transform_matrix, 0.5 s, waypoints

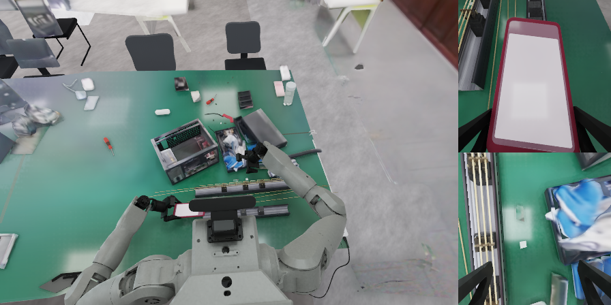R 626 -150 152, 10 36 -93, 100 -3 9, 89. L 391 251 122, -2 -77 -63, -100 3 0, 83. Camera -99 -12 1382, 56 -3 -83, -8 -100 -2
right matrix: -0.008 0.995 0.096 0.626 0.933 -0.027 0.359 -0.150 0.360 0.093 -0.928 0.152; gripper: 0.089
left matrix: -0.020 -1.000 -0.018 0.391 -0.634 0.027 -0.773 0.251 0.773 -0.004 -0.634 0.122; gripper: 0.083

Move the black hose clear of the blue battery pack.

right matrix: -0.007 0.991 0.134 0.684 0.967 -0.028 0.254 -0.184 0.256 0.131 -0.958 0.143; gripper: 0.090
left matrix: -0.011 -1.000 -0.015 0.348 -0.640 0.018 -0.769 0.327 0.769 0.001 -0.640 0.111; gripper: 0.042
